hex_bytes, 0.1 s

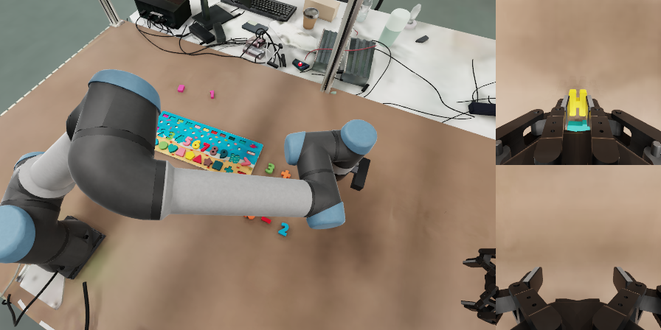R 510 601 -7, 0 100 0, -43 0 -91, 85. L 246 711 287, 0 100 0, -42 0 -91, 18. Camera 760, 0 89 45, 100 0 0

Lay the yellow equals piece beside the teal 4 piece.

8008008008008008000007FF802836800800800FFB
